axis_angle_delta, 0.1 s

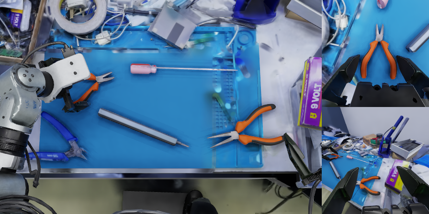R 245 -262 173, 86 44 -25, 44 -90 -3, 82. L 341 167 13, 20 -47 -86, -92 -40 1, 82. Camera 141 5 847, 19 -1 -98, 4 -100 2

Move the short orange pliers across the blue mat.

right position: 0.0 0.0 0.0
left position: -0.1 0.0 -0.2; rotation: 0.16 0.99 0.02 0.2
